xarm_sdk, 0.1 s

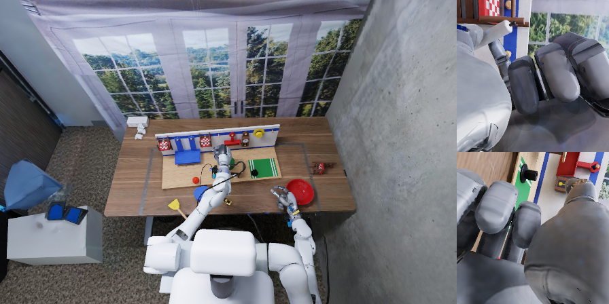R 430 -266 111, 53 84 -11, -61 46 64, 42, tips -59 -132 244, -56 -183 245, -21 -128 155, -1 -126 152, 16 -134 143. L 626 66 203, 54 73 -42, 80 -28 53, 9, tips -66 164 213, -67 181 213, -33 154 119, -11 157 116, 4 170 108. Camera -157 -15 1381, 55 0 -83, 1 -100 0
right.set_servo_cartesian([430.0, -266.1, 110.6, 99.4, 49.7, 155.2])
right.set_gripper_position(379)
right.move_thumb(-58.8, -131.9, 244.1)
right.move_index(-55.9, -183.3, 244.7)
right.move_middle(-20.8, -128.2, 154.7)
right.move_ring(-0.7, -126.3, 151.7)
right.move_little(15.8, -133.6, 143.1)
left.set_servo_cartesian([626.3, 65.6, 203.5, 128.4, -47.2, 113.2])
left.set_gripper_position(84)
left.move_thumb(-66.3, 163.7, 212.6)
left.move_index(-67.2, 181.2, 213.2)
left.move_middle(-33.3, 154.1, 119.0)
left.move_ring(-11.1, 157.0, 116.4)
left.move_little(4.3, 169.8, 107.6)

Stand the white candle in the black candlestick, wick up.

right.set_servo_cartesian([429.9, -266.1, 110.6, 99.4, 49.7, 155.1])
right.set_gripper_position(390)
right.move_thumb(-58.4, -132.6, 244.0)
right.move_index(-55.8, -182.8, 244.6)
right.move_ring(-0.7, -126.2, 151.8)
left.set_servo_cartesian([626.8, 30.1, 201.4, 127.2, -50.6, 109.8])
left.set_gripper_position(0)
left.move_thumb(-66.3, 163.6, 212.6)
left.move_middle(-33.3, 154.1, 119.1)
